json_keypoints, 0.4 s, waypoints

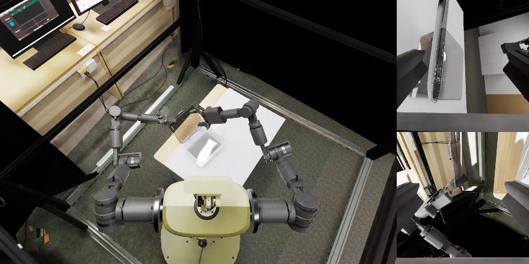R 528 51 301, 27 72 -64, -47 -48 -74, 78. L 541 174 228, 4 -95 -30, -27 -30 91, 78. Camera -118 39 1387, 46 -1 -89, 1 -100 1
{"right": {"points": [495.8, -35.5, 377.4, 551.2, 74.3, 336.8, 504.9, 27.7, 264.7]}, "left": {"points": [536.1, 288.4, 263.6, 528.1, 159.4, 272.2, 554.7, 188.7, 183.0]}}

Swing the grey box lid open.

{"right": {"points": [485.1, -46.2, 374.5, 539.8, 63.4, 332.4, 493.2, 15.8, 261.0]}, "left": {"points": [542.8, 300.9, 240.3, 540.6, 172.2, 255.4, 563.2, 198.2, 164.0]}}
